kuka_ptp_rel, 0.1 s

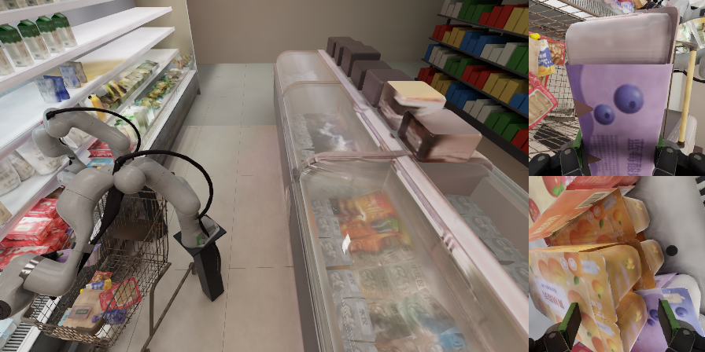R joints -1 37 -12 -142 -126 150 -82, 363 -576 106, 21 -57 -79, -25 75 -61, 87. L joints -12 31 30 -89 -50 69 58, 544 325 486, -41 -73 -55, -35 -44 83, 66. Camera 408 1348 1426, -57 -54 -62, -69 72 0

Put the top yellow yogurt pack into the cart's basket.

R: PTP_REL {A1 -0.17, A2 -0.16, A3 -0.13, A4 0.14, A5 0.24, A6 0.57, A7 -0.43}
R: GRIP(87.4)
L: GRIP(56.0)
